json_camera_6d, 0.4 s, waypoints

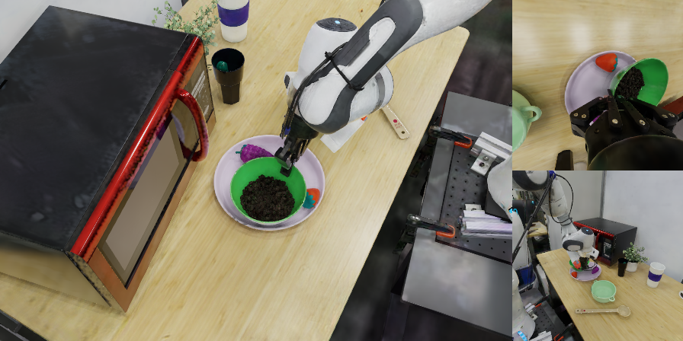R 67 -2 1077, -20 72 66, -55 48 -69, 4. Camera 972, 0 -54 -84
{"arm": {"position": [0.067, -0.002, 1.077], "rotation": [0.813, 0.498, -0.300, -0.547, 0.481, -0.685], "gripper": 0.004}}

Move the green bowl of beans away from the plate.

{"arm": {"position": [0.073, -0.030, 1.030], "rotation": [0.809, 0.497, -0.314, -0.556, 0.473, -0.684], "gripper": 0.000}}
